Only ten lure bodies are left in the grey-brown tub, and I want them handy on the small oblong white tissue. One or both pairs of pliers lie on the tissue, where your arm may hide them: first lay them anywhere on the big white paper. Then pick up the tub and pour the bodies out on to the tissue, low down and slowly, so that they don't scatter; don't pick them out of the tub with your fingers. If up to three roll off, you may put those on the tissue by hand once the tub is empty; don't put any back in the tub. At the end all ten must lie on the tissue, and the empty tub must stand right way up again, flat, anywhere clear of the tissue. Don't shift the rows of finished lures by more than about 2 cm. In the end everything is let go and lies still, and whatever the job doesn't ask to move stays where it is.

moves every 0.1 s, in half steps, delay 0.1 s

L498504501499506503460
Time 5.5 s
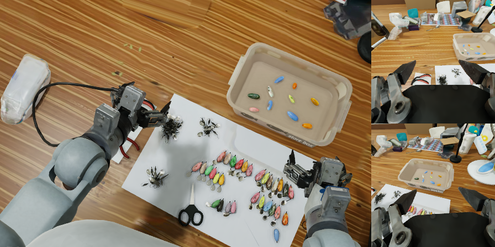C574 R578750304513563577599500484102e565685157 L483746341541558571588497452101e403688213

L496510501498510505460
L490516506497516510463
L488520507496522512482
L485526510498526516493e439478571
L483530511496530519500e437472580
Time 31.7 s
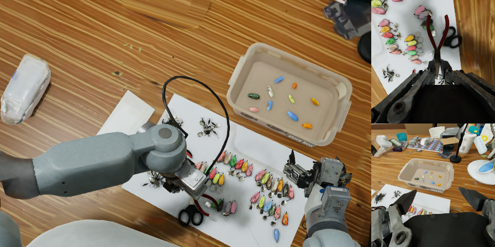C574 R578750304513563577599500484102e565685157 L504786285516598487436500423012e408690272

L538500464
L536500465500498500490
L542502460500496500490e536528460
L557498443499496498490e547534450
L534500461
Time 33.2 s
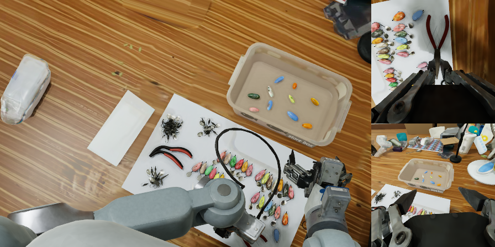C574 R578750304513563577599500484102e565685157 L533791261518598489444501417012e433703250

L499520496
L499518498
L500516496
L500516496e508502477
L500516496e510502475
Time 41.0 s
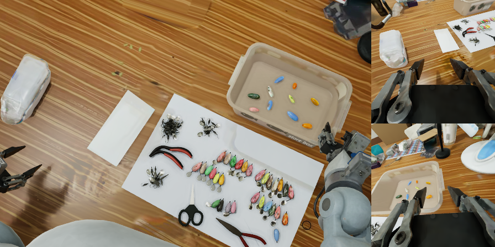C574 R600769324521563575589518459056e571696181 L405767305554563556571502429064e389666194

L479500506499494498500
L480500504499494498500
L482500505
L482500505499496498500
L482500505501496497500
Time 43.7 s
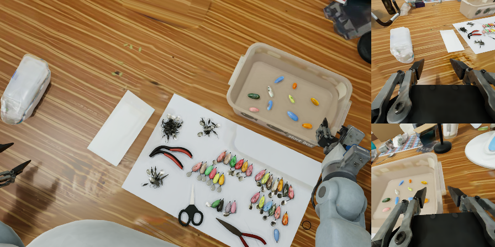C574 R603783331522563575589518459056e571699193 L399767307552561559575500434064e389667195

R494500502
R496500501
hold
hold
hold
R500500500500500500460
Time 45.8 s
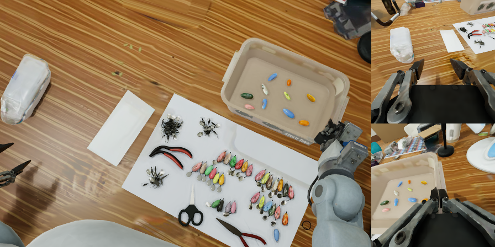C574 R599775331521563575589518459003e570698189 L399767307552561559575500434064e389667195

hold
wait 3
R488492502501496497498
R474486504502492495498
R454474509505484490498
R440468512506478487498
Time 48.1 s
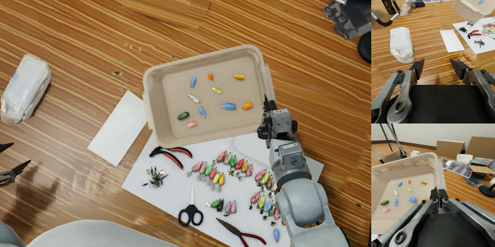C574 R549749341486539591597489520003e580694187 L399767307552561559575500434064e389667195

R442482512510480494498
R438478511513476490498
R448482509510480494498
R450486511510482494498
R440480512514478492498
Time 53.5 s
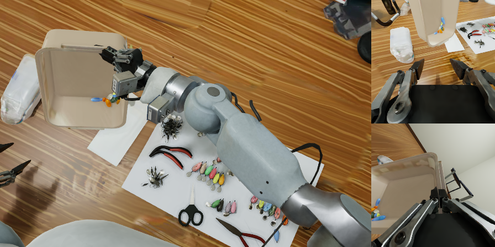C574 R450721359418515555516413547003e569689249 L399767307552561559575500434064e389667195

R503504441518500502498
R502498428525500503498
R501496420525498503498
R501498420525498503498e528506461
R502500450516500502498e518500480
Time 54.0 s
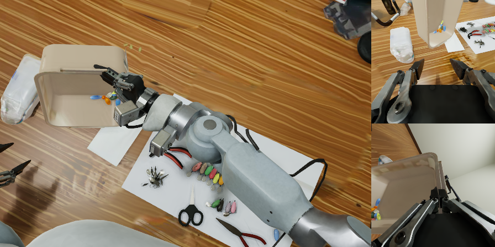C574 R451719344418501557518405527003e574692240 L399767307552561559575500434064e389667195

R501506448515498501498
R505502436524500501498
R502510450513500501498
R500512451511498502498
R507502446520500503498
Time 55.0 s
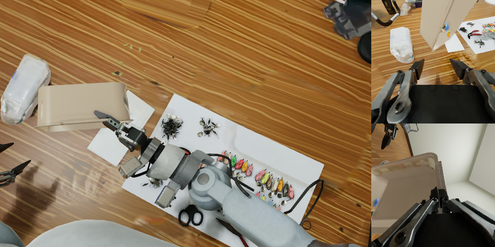C574 R452720319417479553521402495003e578694229 L399767307552561559575500434064e389667195

R505512468511500500498
R505514474508502499498
R504512477506502500498
R505512481507500502498
R507512484507500502498
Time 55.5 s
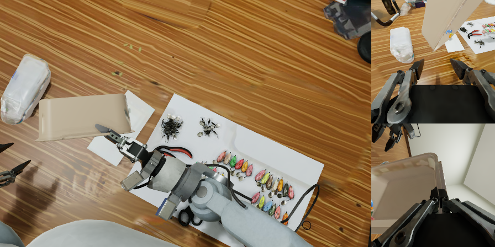C574 R453721312418474551522403486003e577695227 L399767307552561559575500434064e389667195

R506512489506500500498
R506510489506500500498
R507510491506500500498
R505510492507500502498
R505510492509500501498
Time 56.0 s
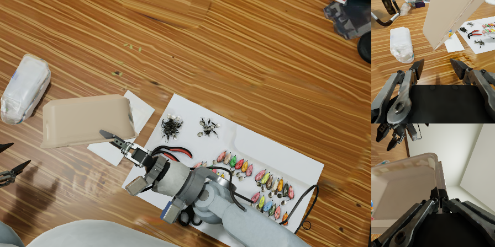C574 R455723310418470549522405479003e576695227 L399767307552561559575500434064e389667195

R506512493508500499498
R508514493506500500498
R508512493506500500498
R508510493506502500498
R508510493507502502498
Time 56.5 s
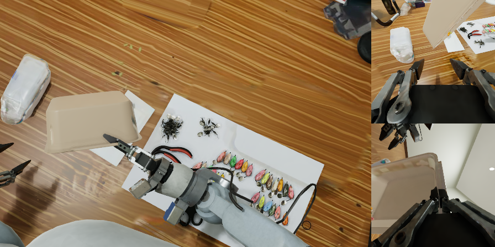C574 R457725308418467546523407472003e574696227 L399767307552561559575500434064e389667195

R505510492507500502498
R506512493508500499498
R509512495508500499498
R507510495506500500498
R507510495506500500498
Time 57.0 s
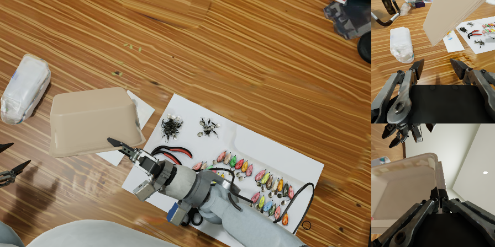C574 R459727307418463544523409466003e572697228 L399767307552561559575500434064e389667195

R506510493509500501498
R508512493511500500498
R508514493511500500498
R510514492508502499498
R507514491508502499498
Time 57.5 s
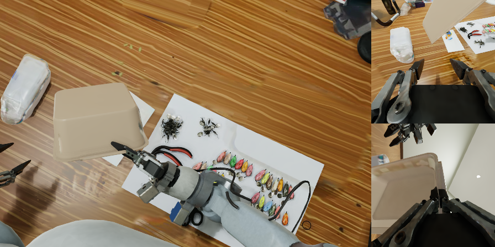C574 R460729305419458540524413458003e568697230 L399767307552561559575500434064e389667195

R506512489507500502498
R505512490506500500498
R505514490508500499498
R506514489508500499498
R502510495
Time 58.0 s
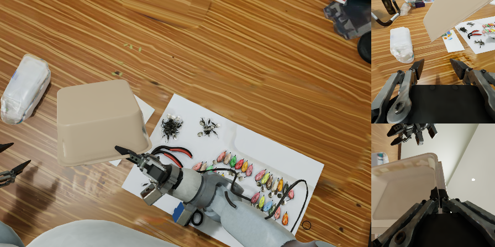C574 R462731303419455537525416451003e565698231 L399767307552561559575500434064e389667195

R501506497
hold
hold
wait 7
R510502503
R519504505503500501498
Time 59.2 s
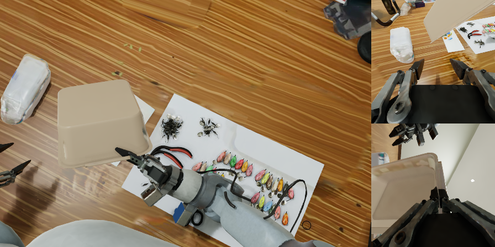C574 R462732302419455537524417450003e564698231 L399767307552561559575500434064e389667195

R524504508
R520504514
R519500510
R520502512
R521502511502502499498
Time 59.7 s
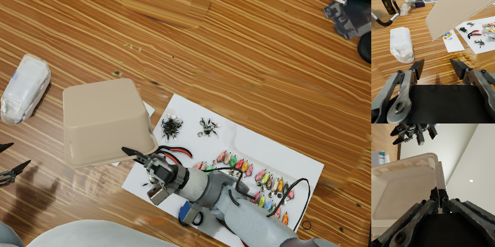C574 R466732303419454536525417450003e565698232 L399767307552561559575500434064e389667195

R521500511
R517500511
R510500509
R507500506
R504498505
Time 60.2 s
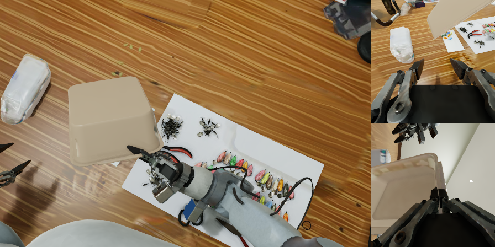C574 R469733304419454536524418449003e565698232 L399767307552561559575500434064e389667195

R504498505
R504498505
R504498505
R501498504
hold
hold
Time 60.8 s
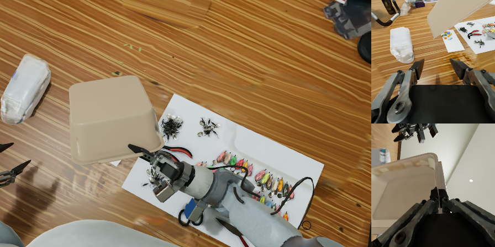C574 R469733304419454536524418449003e566697232 L399767307552561559575500434064e389667195

hold
R497490508496502501498
R491480516492506501498
R490464523487512501498
R490454525483514500498
R504442526477518502498
R515436527474522504498
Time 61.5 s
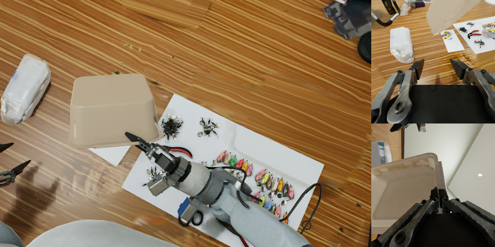C574 R468727312423461550518411457003e574696227 L399767307552561559575500434064e389667195

R531442520472522506498
R541446516473522508498
R554456513475522508498
R559460509475522508498
R537474503485514506498
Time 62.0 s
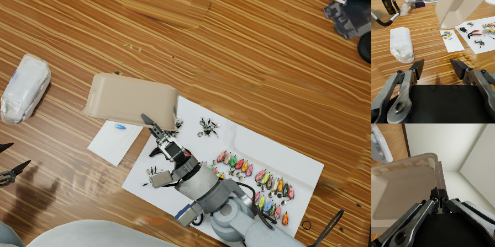C574 R480717318438474574515403478003e587692213 L399767307552561559575500434064e389667195

R539478500486512508498
R558484505479518508498
R553486503482514505498
R548484501485512506498
R561486502482518509498
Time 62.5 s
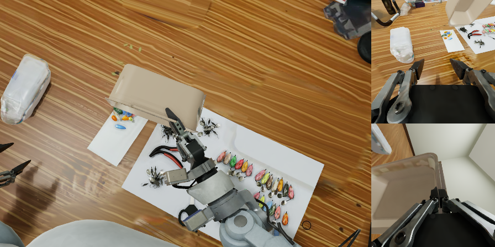C574 R493713320450484585518402492003e594688203 L399767307552561559575500434064e389667195

R556492502484516508498e515486460
R551492499484514508498
R565496501480516510498
R558496499484514508498
R556498500487514510498
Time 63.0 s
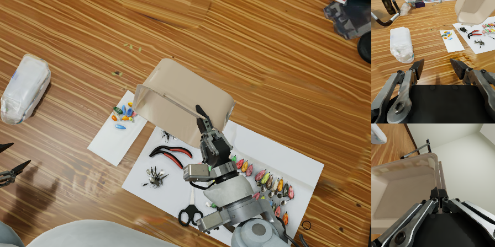C574 R509713321464495593526404505003e599683194 L399767307552561559575500434064e389667195

R563504501484518513498
R556508500484516508498
R553506499485514510498
R563510501484516513498
R556510502487514510498
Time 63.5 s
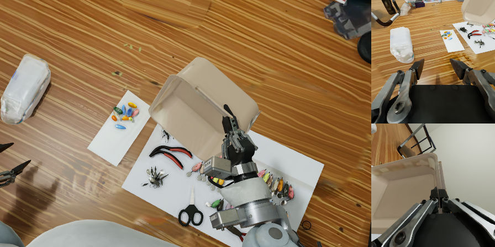C574 R524715322478507597538409515003e602680188 L399767307552561559575500434064e389667195

R554504501485516512498e499490470
R563502501483518517498e498490467
R549498500490514513498
R552502501489514511498
R563510501483518517498
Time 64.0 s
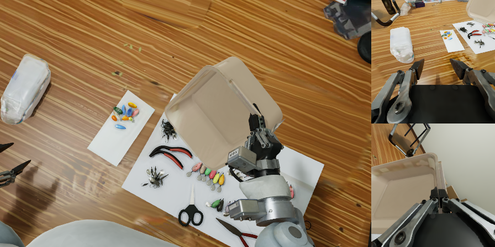C574 R539717323491518598551416520003e602677183 L399767307552561559575500434064e389667195

R548502503489514511498
R545504504490514513498
R556516502485520521498
R542508503492514512498e487504484
R538510504492514514498
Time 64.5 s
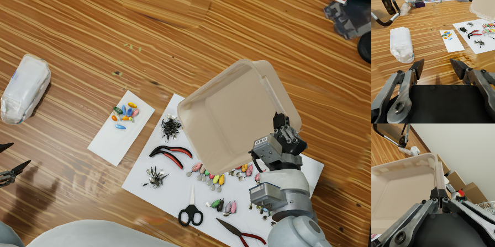C574 R554720324503529596566427520003e602676180 L399767307552561559575500434064e389667195

R551524504485520523498
R538512504492512514498
R537512507495512515498
R549534505488520524498
R562540506488524524498
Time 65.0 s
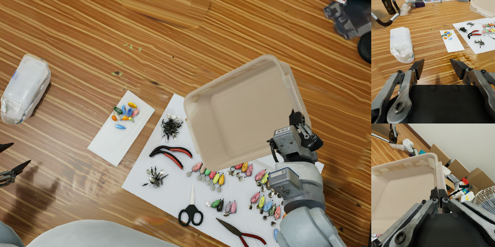C574 R564725325511539591580442516003e598678178 L399767307552561559575500434064e389667195

R560540507490524525498
R536528503493514516498
R534530504495514515498
R541544506492518524498
R532532505495512515498
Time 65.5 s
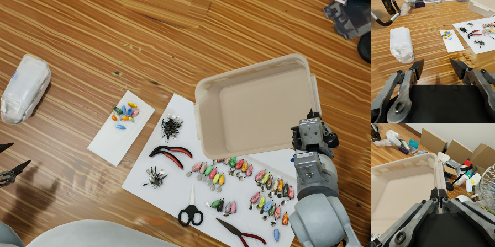C574 R576734326518549585592460504003e593683178 L399767307552561559575500434064e389667195

R534532506497514514498
R537546507496518523498
R533536507498514516498e494508511
R531538507499514515498e496508512
R531552507499516520498
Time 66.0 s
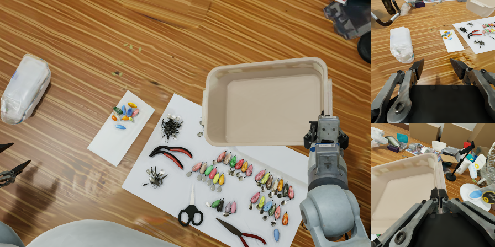C574 R585744328521555581597475492003e589687179 L399767307552561559575500434064e389667195

R531552503496514519498
R532552505498514518498
R534556510502518521498
R528556506499516520498
R529556504500514517498
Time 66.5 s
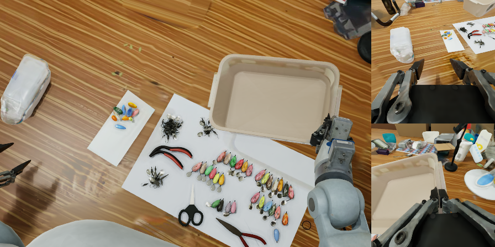C574 R592758329522560577597493478003e583691183 L399767307552561559575500434064e389667195

R533558507502516521498
R529558504501516519498
R528552506502514516498
R522550507502512516498
R521542505502510512498
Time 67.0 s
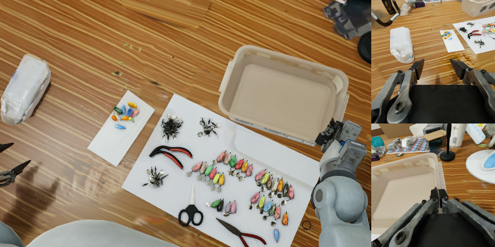C574 R599772330522562575593510465003e578695188 L399767307552561559575500434064e389667195

R517534504502508510498
R508522503501504508498
R503516503
R501514504503502501498
R499516503
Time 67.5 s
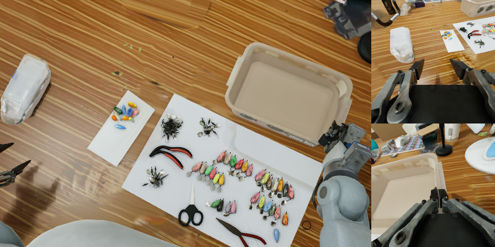C574 R602779331522563574590516460003e576696191 L399767307552561559575500434064e389667195

R499516503501500502498
R499514503501500504498
R499512503
R499512503
R500508504
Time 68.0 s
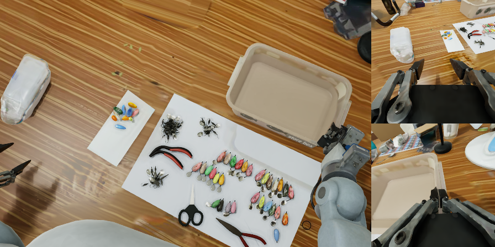C574 R603783331522563574589518459003e575697193 L399767307552561559575500434064e389667195

R495502504
R493500503
R492500501
R492500501
R492500501
R494500502
hold
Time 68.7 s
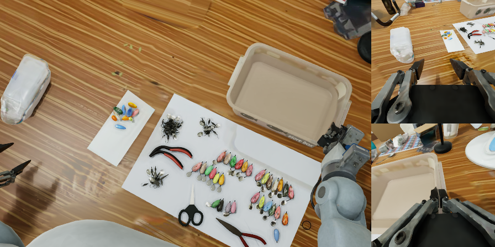C574 R603783331522563575589518459003e575697193 L399767307552561559575500434064e389667195

hold
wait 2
R500500500500502500538
R500500500500502500538
R501502497500500500529
R505502496498500501510
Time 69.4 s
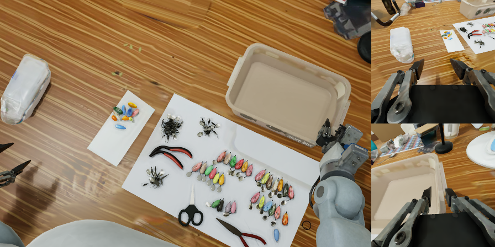C574 R602783332522562575589518459034e575697193 L399767307552561559575500434064e389667195

R505502496
R504500499
hold
hold
R499486492500500500526
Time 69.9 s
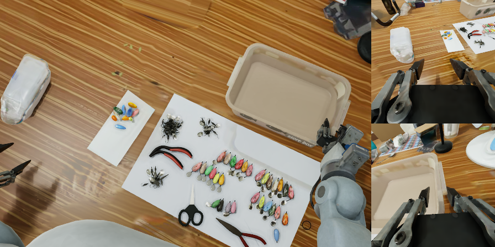C574 R602783331521563575589518459040e575697193 L399767307552561559575500434064e389667195

R496470484500500500526
R492454475500500500517
R488444470
R488436470
R486436469
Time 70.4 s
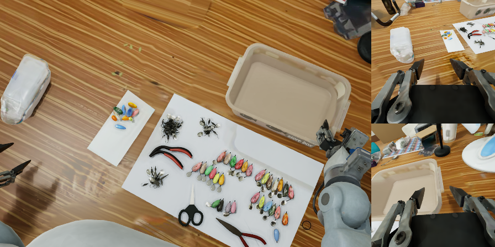C574 R601773326522563574589518458065e576695185 L399767307552561559575500434065e389667195

R488446475
R490458480
R496478489
R498494494
R499502496
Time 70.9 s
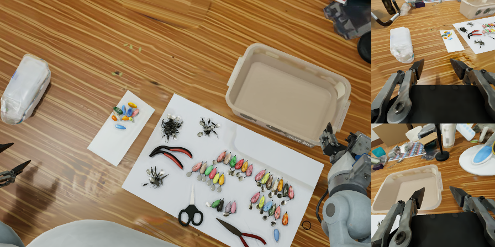C574 R600763321522563575589518459065e577692177 L399767307552561559575500434065e389667195

hold
hold
hold
hold
hold
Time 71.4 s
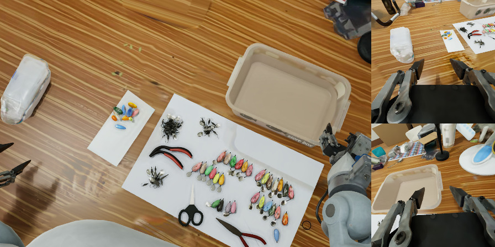C574 R599763321522563575589518459065e577692177 L399767307552561559575500434065e389667195

hold
hold
hold
hold
hold
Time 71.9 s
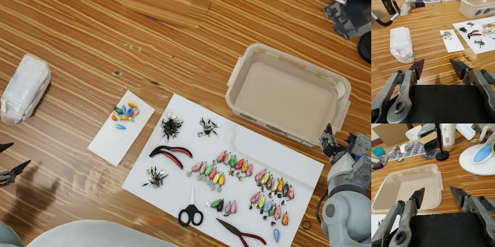C574 R599763321522563575589518459065e577692177 L399767307552561559575500434065e389667195

hold
hold
hold
hold
hold
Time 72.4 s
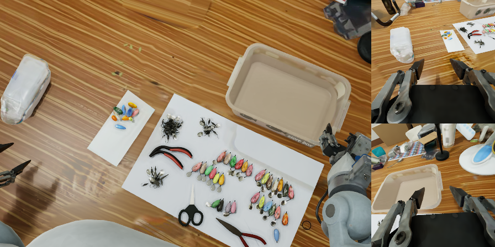C574 R599763321522563575589518459065e577692177 L399767307552561559575500434065e389667195

done
